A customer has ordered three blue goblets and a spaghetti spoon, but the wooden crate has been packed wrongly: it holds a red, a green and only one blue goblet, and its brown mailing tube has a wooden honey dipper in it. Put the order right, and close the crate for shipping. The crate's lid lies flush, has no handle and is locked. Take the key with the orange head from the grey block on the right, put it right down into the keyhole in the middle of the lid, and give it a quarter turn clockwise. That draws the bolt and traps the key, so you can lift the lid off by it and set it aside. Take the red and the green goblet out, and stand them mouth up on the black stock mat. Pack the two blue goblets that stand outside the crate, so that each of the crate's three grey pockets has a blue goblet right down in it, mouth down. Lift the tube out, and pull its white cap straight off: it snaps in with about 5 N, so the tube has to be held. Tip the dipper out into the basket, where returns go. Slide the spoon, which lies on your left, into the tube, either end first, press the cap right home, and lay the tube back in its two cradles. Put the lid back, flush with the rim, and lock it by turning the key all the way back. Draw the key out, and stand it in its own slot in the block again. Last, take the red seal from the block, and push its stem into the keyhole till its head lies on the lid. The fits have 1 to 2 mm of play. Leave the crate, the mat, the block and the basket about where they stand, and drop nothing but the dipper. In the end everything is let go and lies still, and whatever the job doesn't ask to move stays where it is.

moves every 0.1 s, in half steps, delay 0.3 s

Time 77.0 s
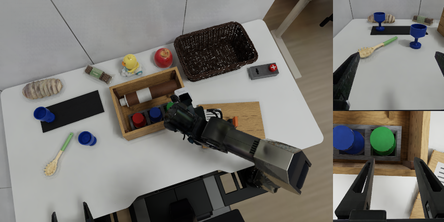C575 R512686302479581555593499536046 L423688225469500595595498531092

R488514504
R486514504495498496500
R489512503495498496500
R493508502
R497508501
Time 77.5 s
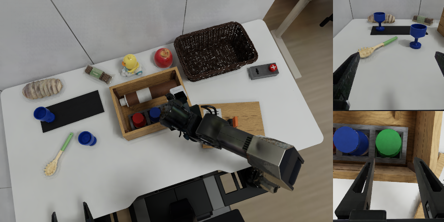C575 R509688303479583552592500538046 L423688225469500595595498531092

R500504500
R500504500
R500504500
hold
hold
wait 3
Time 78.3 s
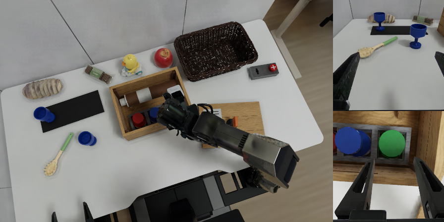C575 R508689303479584551592499539046 L423688225469500595595498531092

hold
R499508504
R496516507
R494528513
R492536516
R498530512
R498526512
R496522511
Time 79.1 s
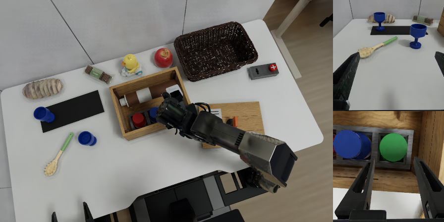C575 R506692305479583551592500539046 L423688225469500595595498531092

R496520511
R498518508
R498516508
R498516508
R498516508
